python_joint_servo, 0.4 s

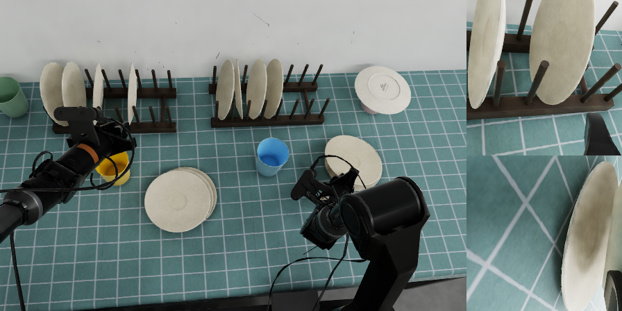R joints 15 110 -20 54 -55 -91, 319 -369 57, 67 -52 -54, 41 -35 84, 4. L joints -18 93 -47 17 -11 -34, 420 146 156, 76 -35 -55, -21 -93 30, 27. Camera -1 -6 910, 42 -11 -90, -7 -99 9
right.servo_j([0.268, 1.926, -0.345, 0.939, -0.967, -1.589])
right.gripper.move(0.004)
left.servo_j([-0.319, 1.625, -0.820, 0.302, -0.183, -0.600])
left.gripper.move(0.027)

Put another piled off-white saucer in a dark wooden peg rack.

right.servo_j([0.279, 1.819, -0.333, 1.018, -0.922, -1.698])
right.gripper.move(0.000)
left.servo_j([-0.385, 1.521, -0.678, 0.347, -0.157, -0.901])
left.gripper.move(0.028)
